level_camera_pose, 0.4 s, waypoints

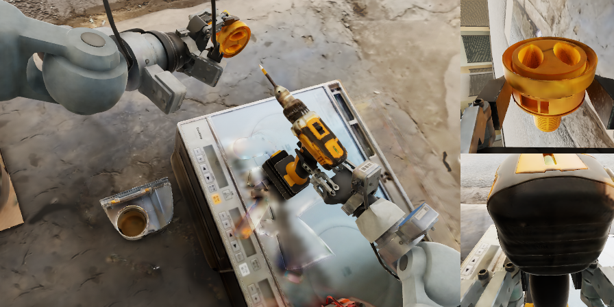R 258 530 236, -55 28 79, 82 0 57, 30. L 88 450 423, 67 34 65, -20 94 -29, 62. Camera 863, 18 91 37, 98 -20 0
R565632309445528579582500557030 L522612356567534565480594471062

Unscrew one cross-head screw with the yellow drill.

R566633309446527580583501556095 L523611357567534566479594473021
